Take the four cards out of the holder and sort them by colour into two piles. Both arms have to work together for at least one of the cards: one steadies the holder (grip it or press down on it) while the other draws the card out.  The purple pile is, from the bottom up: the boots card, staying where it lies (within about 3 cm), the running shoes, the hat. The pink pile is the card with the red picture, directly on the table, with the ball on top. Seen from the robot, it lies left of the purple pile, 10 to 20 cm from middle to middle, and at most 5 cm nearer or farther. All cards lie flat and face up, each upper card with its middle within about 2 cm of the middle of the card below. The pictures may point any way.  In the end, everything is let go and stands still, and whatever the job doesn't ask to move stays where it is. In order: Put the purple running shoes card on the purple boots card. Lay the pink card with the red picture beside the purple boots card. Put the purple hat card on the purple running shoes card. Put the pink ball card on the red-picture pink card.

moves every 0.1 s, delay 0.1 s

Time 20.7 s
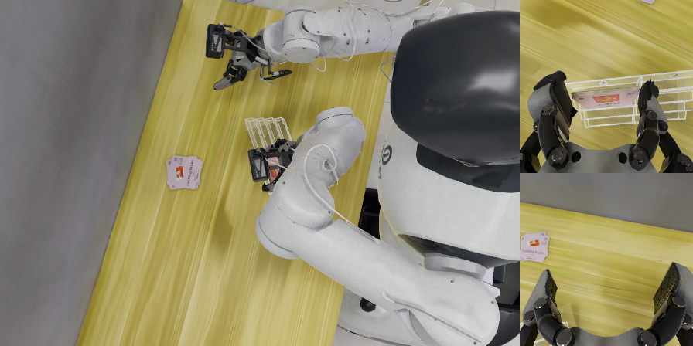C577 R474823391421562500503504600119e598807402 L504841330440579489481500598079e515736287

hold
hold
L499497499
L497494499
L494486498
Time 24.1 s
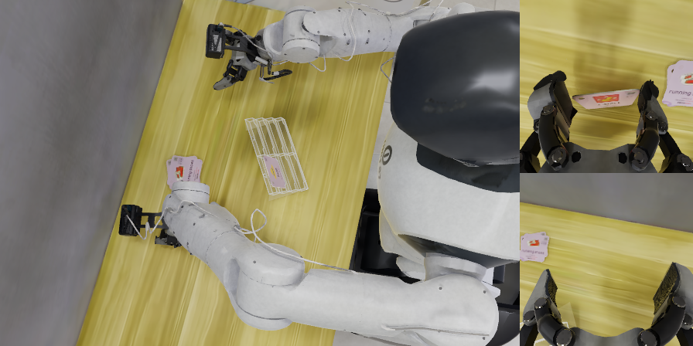C577 R474823391421562500503504600119e598807402 L445854301468595502506500600079e505739260

L490516498
L492515499
L493513499
L496508499500500500514
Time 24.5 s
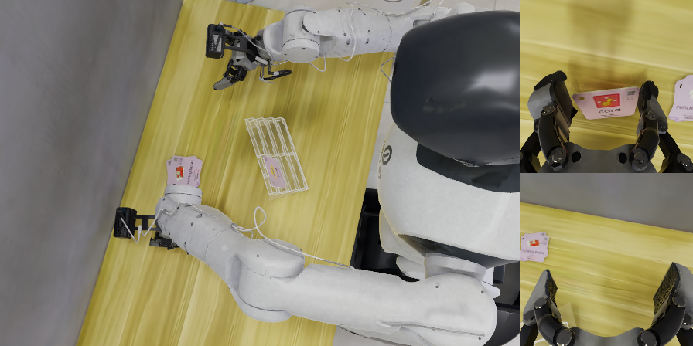C577 R474823391421562500503504600119e598807402 L441860301469595502506500600078e506746262

L499503499500500500514
L500501500500500500509
hold
hold
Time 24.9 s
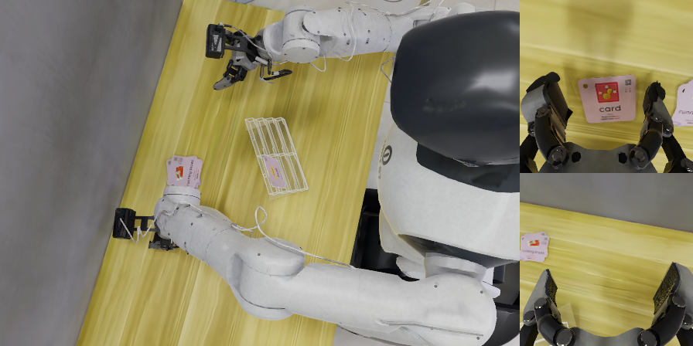C577 R474823391421562500503504600119e598807402 L441861301469595502506500600091e506748263

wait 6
L507489503500499501500
L515478507500498503500
L528468514501496504500
L539465519501495505500
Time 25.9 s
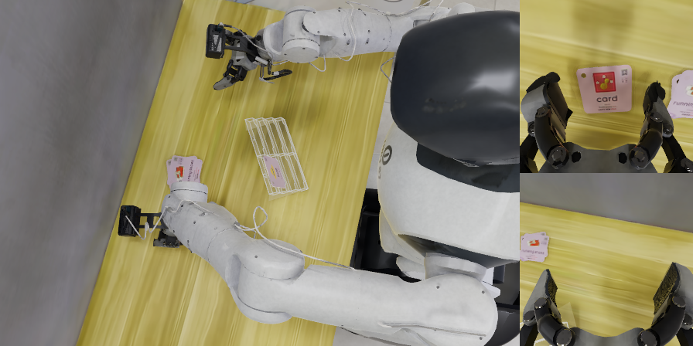C577 R474823391421562500503504600119e598807402 L445857302465594501503500600091e505742261

L548468524501495504500
L550472525500496504500
L551475525500496504500
L552477526501496504500e505481515
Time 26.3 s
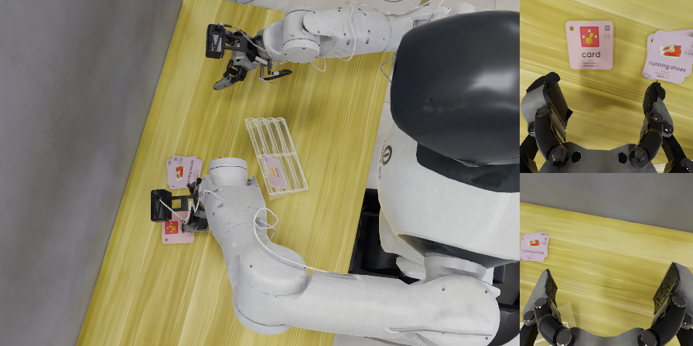C577 R474823391421562500503504600119e598807402 L463845310458591497495501600091e505732259

L552477526501496504500e508477526
L549475524499498506500
L549478524499497506500
L551480526499497505500
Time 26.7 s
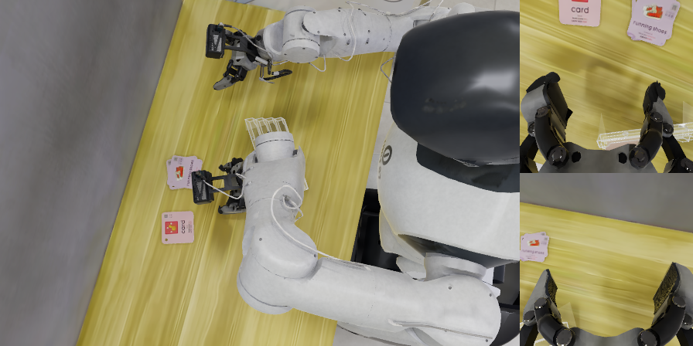C577 R474823391421562500503504600119e598807402 L483836319453588494487500599091e508725267

L551485526499497505500e518490541
L548489525499498505500e519496540
L534495518499499504500
L523500512500499503500
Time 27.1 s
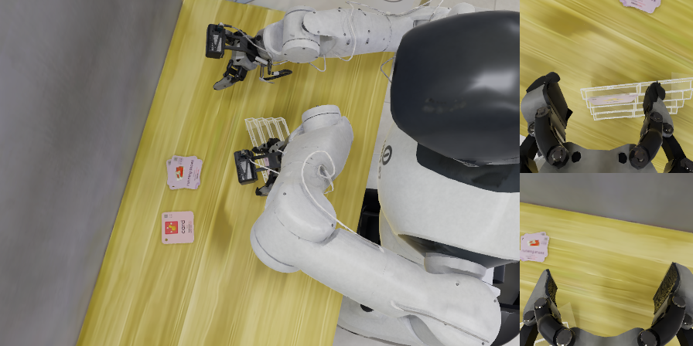C577 R474823391421562500503504600119e598807402 L500831327448585490481500598091e514723280

L510501505
L504500502e498505499
Le496504495
hold
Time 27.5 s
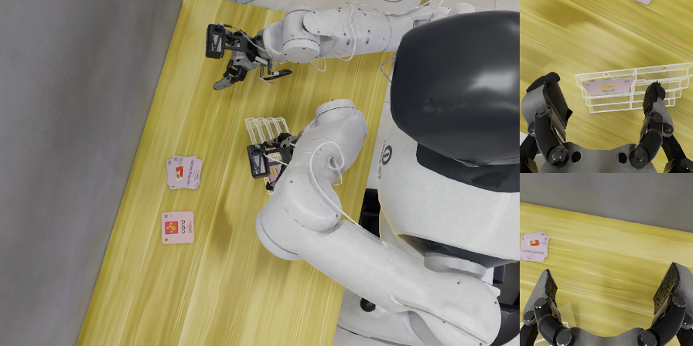C577 R474823391421562500503504600119e598807402 L506831330445583489481500598091e516725285

hold
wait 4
L496508500500501501500
L492517499500501502500
L494523498499500502500
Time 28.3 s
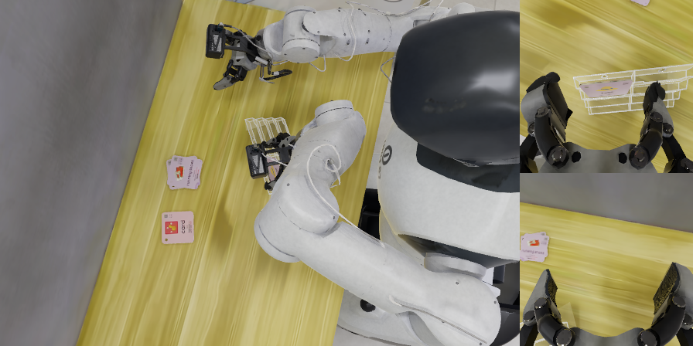C577 R474823391421562500503504600119e598807402 L505833330444582490481499598091e515727284

L497523499
L500517500e496522499
L501512499e495520495
L502507499500499500495
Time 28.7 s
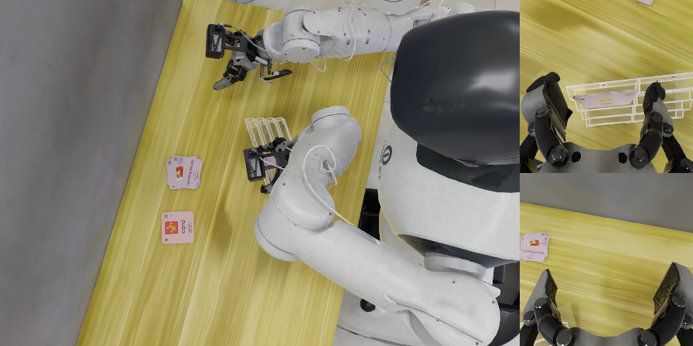C577 R474823391421562500503504600119e598807402 L503840329443581489482500598091e515733285

L501503500500500500495
L501501501500500500495
L501501500500500500495
L501501500500500500495
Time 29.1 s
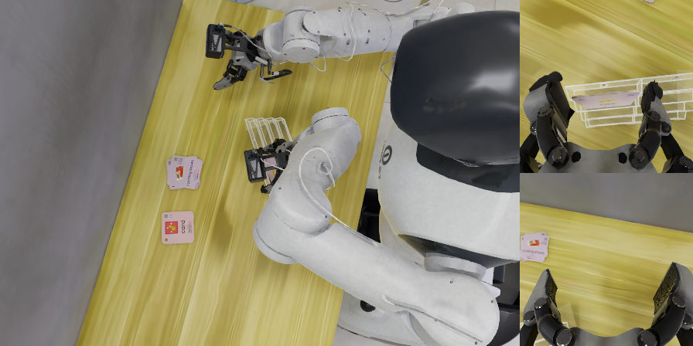C577 R474823391421562500503504600119e598807402 L503841329443581489481500598085e514736285

L501501500500500500495
L501501500500500500495
L500500500500500500495
L500500500500500500495
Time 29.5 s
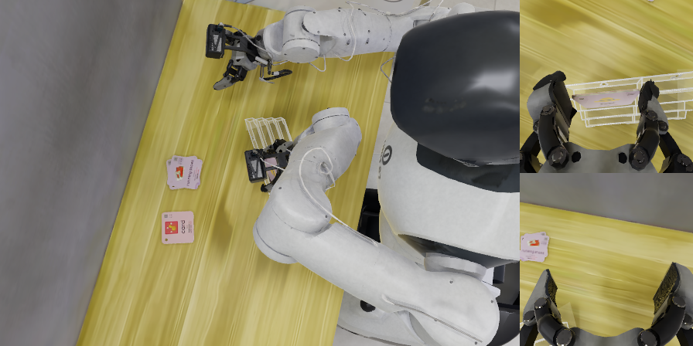C577 R474823391421562500503504600119e598807402 L503841329443581489481500598079e514736285

L500500500500500500495
L500500500500500500495
L500500500500500500508
hold
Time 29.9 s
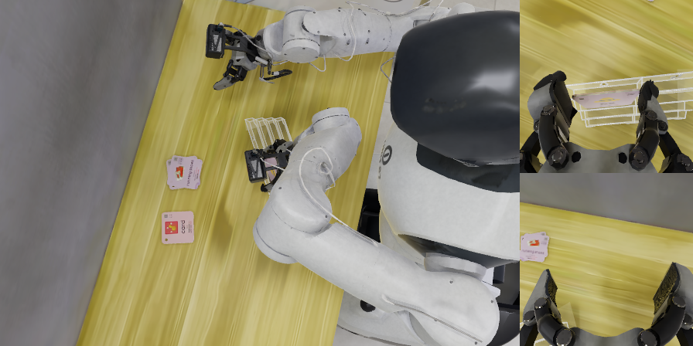C577 R474823391421562500503504600119e598807402 L503841329443581489481500598079e514736285

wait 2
L498497500
L497494499
L493486498
L491480497
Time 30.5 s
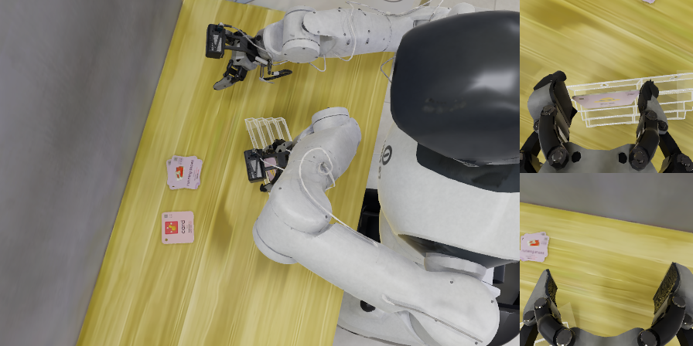C577 R474823391421562500503504600119e598807402 L503840329443581489482500598079e514734284

L488476497502500496500
L488475497503500493500
L487475497503499492500
L490478498504499491500
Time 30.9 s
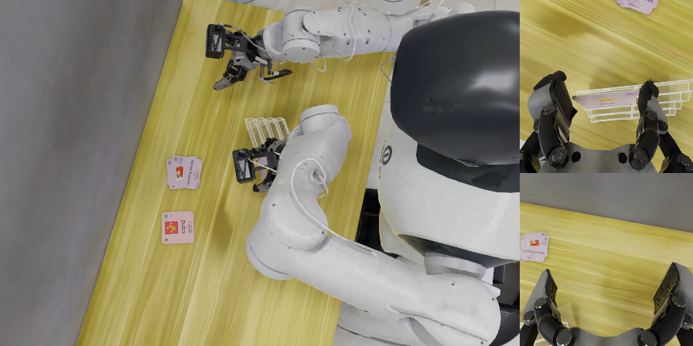C577 R474823391421562500503504600119e598807402 L499831328449585491482500598079e511728277

L493487499503500495500
L496494500e501492496
Le502495503
hold
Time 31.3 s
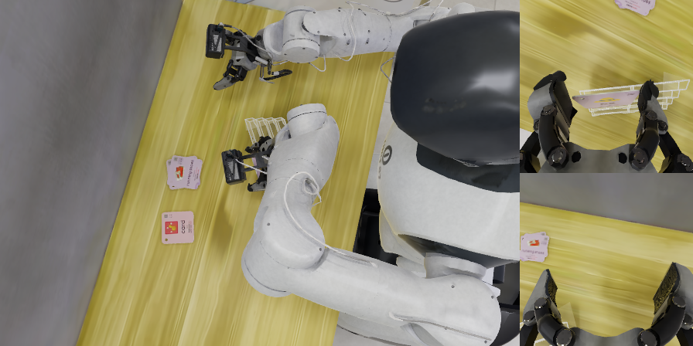C577 R474823391421562500503504600119e598807402 L497827327454589493481498598079e510724271

hold
hold
L495491500499500498500
L490483501499500496500
L468488505500504498500
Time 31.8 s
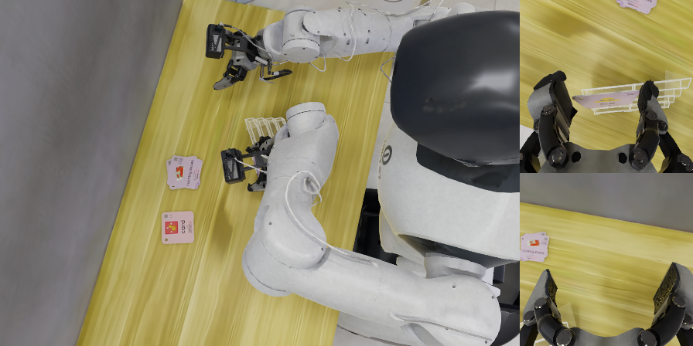C577 R474823391421562500503504600119e598807402 L497827327455589492482500598079e510723271

L451499506501509500500e498498491
L448518504500510501500e498507500
L448528503499511504500
L453537505499511502500
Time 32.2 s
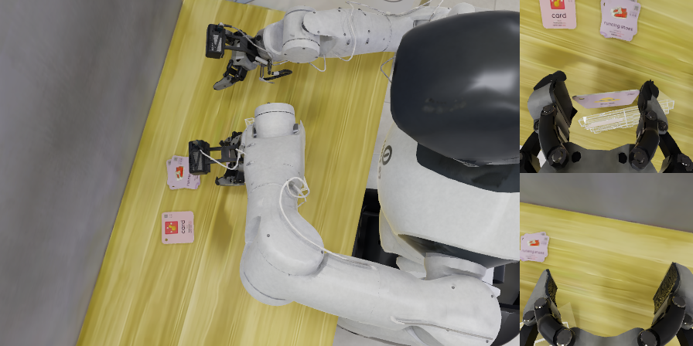C577 R474823391421562500503504600119e598807402 L478827331454589499497499600079e509723269

L455539506499511501500e503520521
L453537508499511500500e507519527
L452535508499512500500
L460531505499510500500
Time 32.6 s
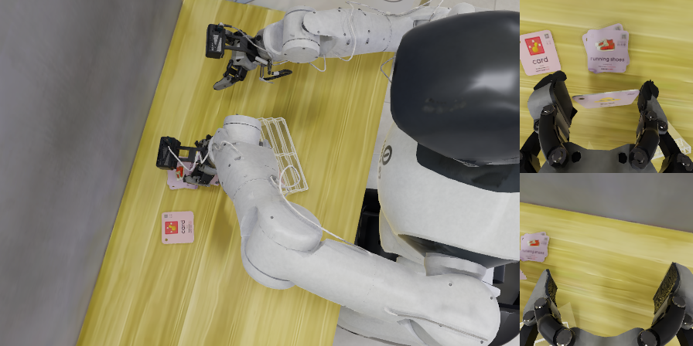C577 R474823391421562500503504600119e598807402 L463840335455589507513499599078e510731275

L472529502499508499500
L482523502499505499500
L486518500
L489515502
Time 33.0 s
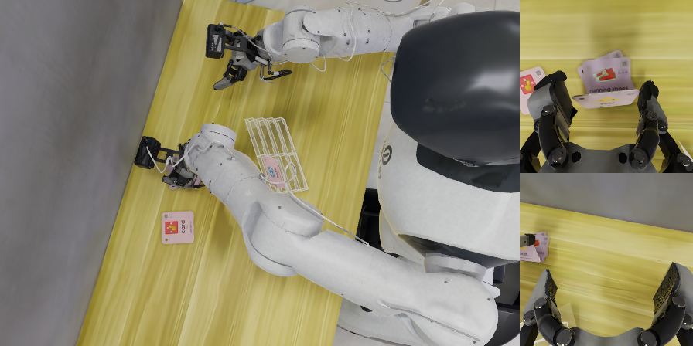C577 R474823391421562500503504600119e598807402 L450852337457589511525500597078e512744280

L489515502e505527502
L490514501e505526501
L493513501
L496507501500500499514
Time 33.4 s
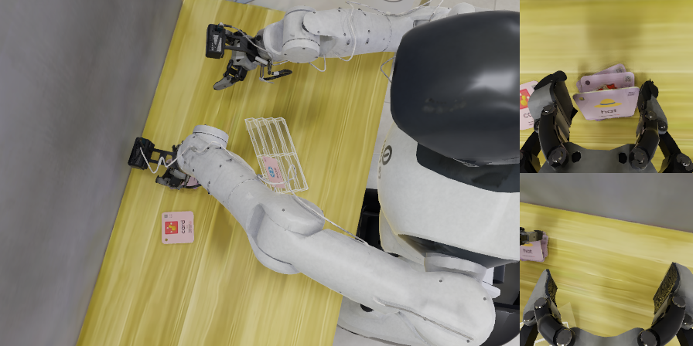C577 R474823391421562500503504600119e598807402 L445857337457589511525500597078e514753282

L499503501500501500514
L500500500500501500510
hold
hold
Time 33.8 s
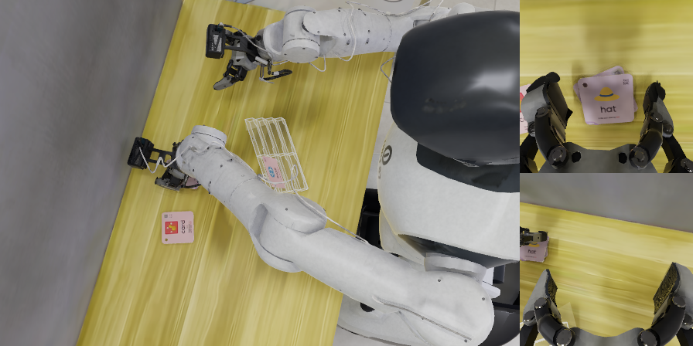C577 R474823391421562500503504600119e598807402 L445858338457590512526500597091e515755283

L498500499
hold
hold
L502501500
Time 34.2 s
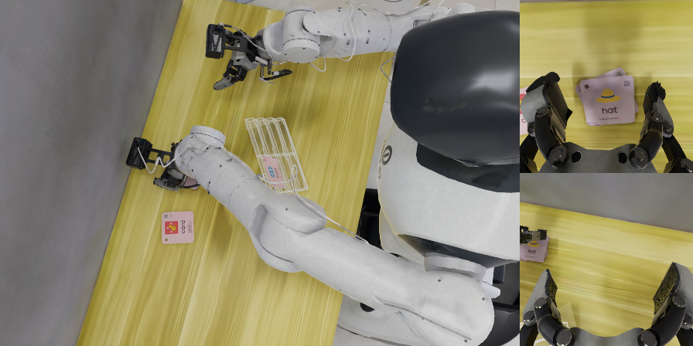C577 R474823391421562500503504600119e598807402 L444858338457590511526500597091e515755283

hold
hold
hold
hold
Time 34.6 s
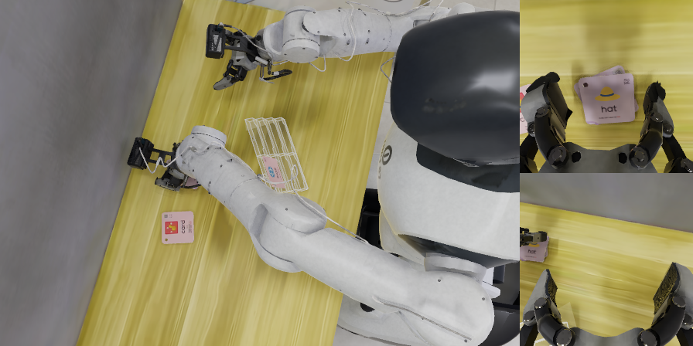C577 R474823391421562500503504600119e598807402 L445858338458590511526500597091e514754282

L507488499500496501500
L515477498501494502500
L533469498501492501500
L546467496501490501500
L556469498501491501500
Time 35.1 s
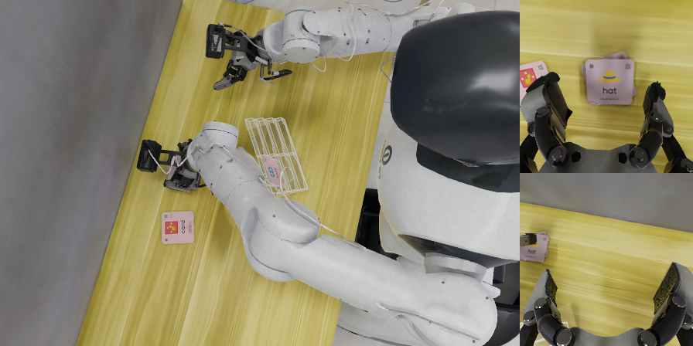C577 R474823391421562500503504600119e598807402 L453849335453588506514500599091e510744277

L558472498500491501500
L559476497500491501500
L559477497501491501500e501479500
L560479496501491501500e507471513
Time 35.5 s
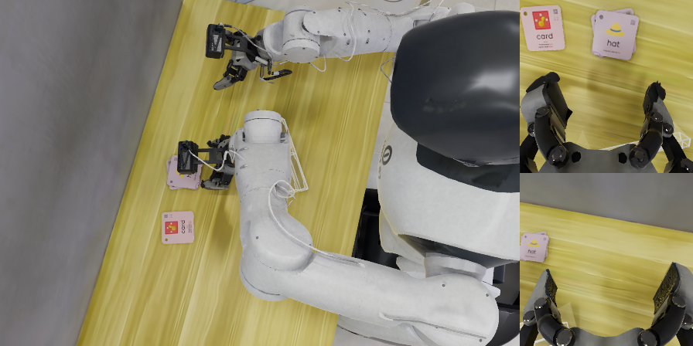C577 R474823391421562500503504600119e598807402 L475839332451587499497500600091e508736271

L556477496499492504500
L555484496499493503500
L555490499500494502500
L540497500499497501500e511493520
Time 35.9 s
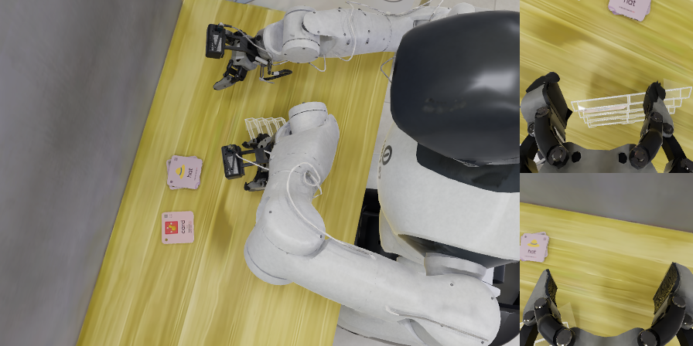C577 R474823391421562500503504600119e598807402 L497832330449585491483500598091e511728277

L527500501499499501500e508496515
L511500500
L505500500
hold
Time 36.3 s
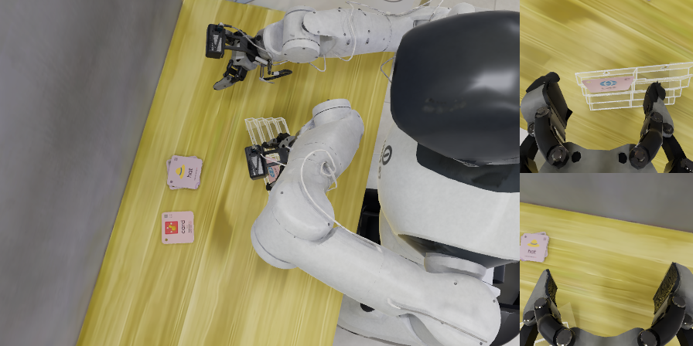C577 R474823391421562500503504600119e598807402 L506831329448585489480500598091e514727282

hold
L496508500500501501500
L490517499499502502500
L492523497
L495523498499500501500
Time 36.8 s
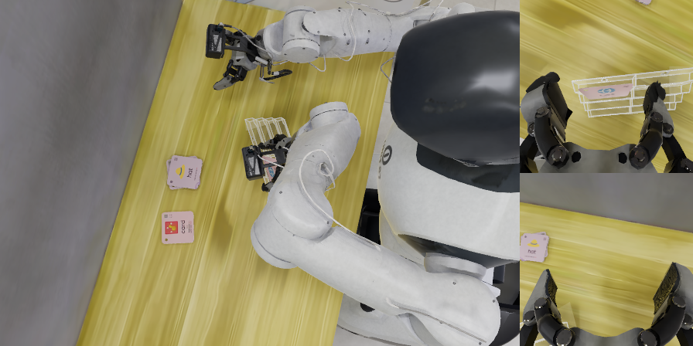C577 R474823391421562500503504600119e598807402 L503835330446584490481500598091e513730282

L499518499
L502513500e498517499
L502507500500500500495e497512497
L502504500500500499495
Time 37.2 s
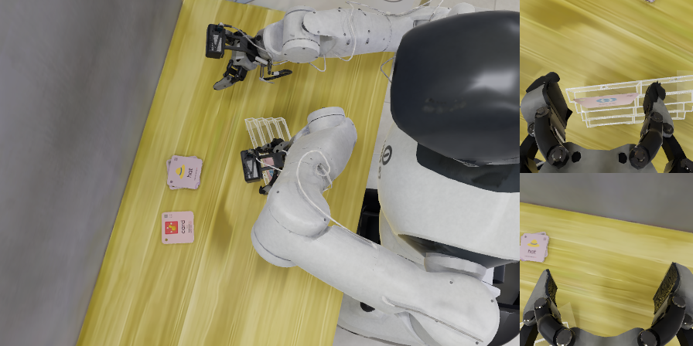C577 R474823391421562500503504600119e598807402 L502841329445583489482500598091e513735283

L501501500500500500495
L501500500500500500495
L501500500500500500495
L501501500500500499495
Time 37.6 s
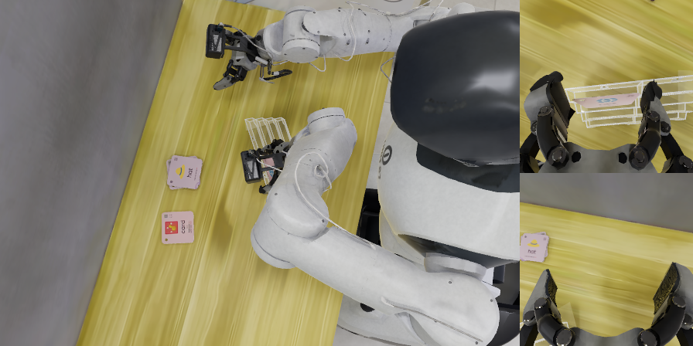C577 R474823391421562500503504600119e598807402 L502841329445583489482500598085e513736283

L501501500500500499495
L501500500500500500495
L500500500500500500495
L500500500500500500495
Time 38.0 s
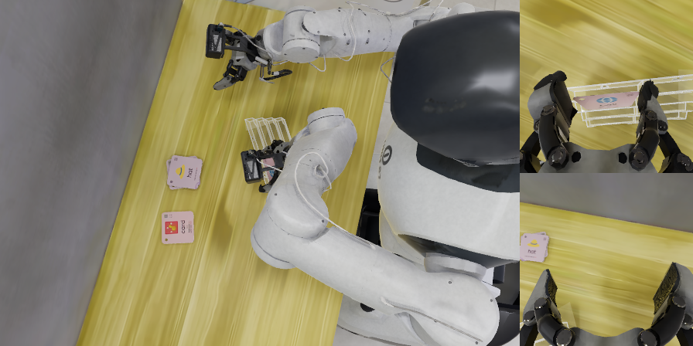C577 R474823391421562500503504600119e598807402 L503841329445583489482500598078e513736283

L500500501500500500495
L500500500500500500495
L500500500500500500508
hold
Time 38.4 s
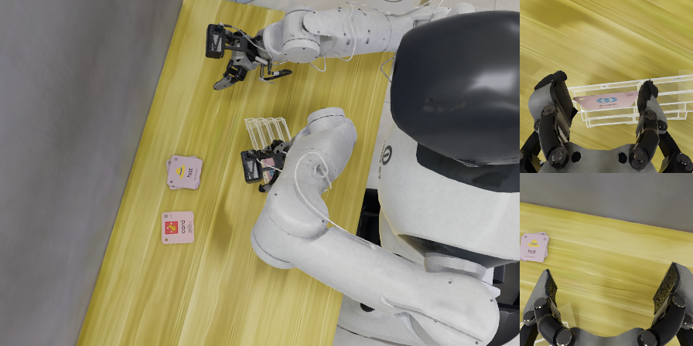C577 R474823391421562500503504600119e598807402 L503841329445583489481500598077e513736283

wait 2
L499497500
L497494499
L493486498
L489481497
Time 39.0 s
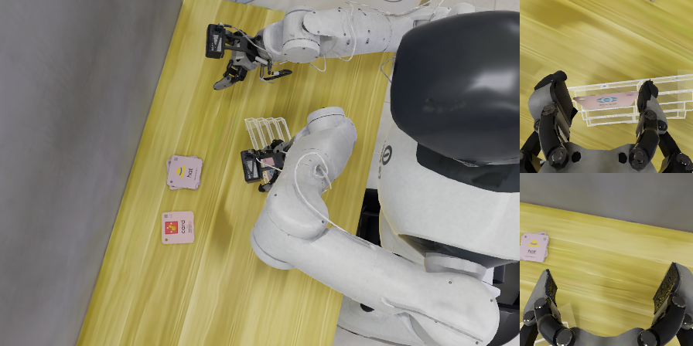C577 R474823391421562500503504600119e598807402 L502840329446583489482501598078e512735282

L487476497502500497500
L487475496503500493500
L486476497503499492500
L488479498503499491500
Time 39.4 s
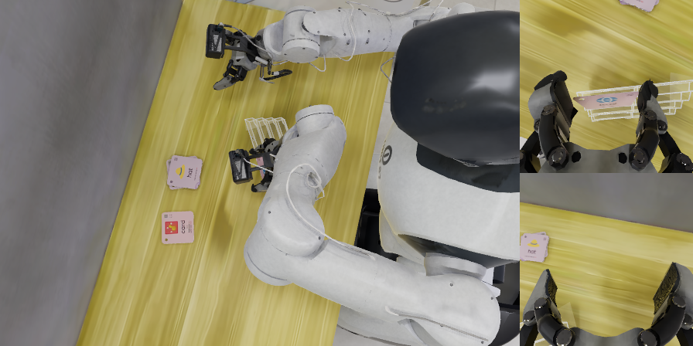C577 R474823391421562500503504600119e598807402 L498832327452587491482500598078e510728275

L492487499502500495500e500484489
L495494499e502488499
L498498499
hold
